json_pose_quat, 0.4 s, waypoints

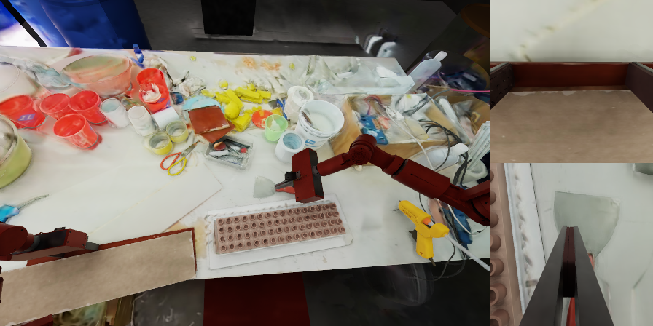R 488 -52 80, 5 49 -87, 100 -9 0, 0. L 311 633 20, -6 -1 -100, 14 -99 0, 94. Camera 257 136 739, 45 -9 -89, -6 -100 7
{"right": {"position": [0.488, -0.052, 0.080], "rotation": [0.171, -0.713, -0.653, -0.190], "gripper": 0.000}, "left": {"position": [0.311, 0.633, 0.020], "rotation": [0.000, 0.997, 0.071, -0.030], "gripper": 0.094}}

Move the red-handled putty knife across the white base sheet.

{"right": {"position": [0.490, -0.084, 0.074], "rotation": [0.168, -0.721, -0.644, -0.191], "gripper": 0.053}, "left": {"position": [0.299, 0.632, 0.019], "rotation": [0.001, 0.996, 0.080, -0.029], "gripper": 0.037}}
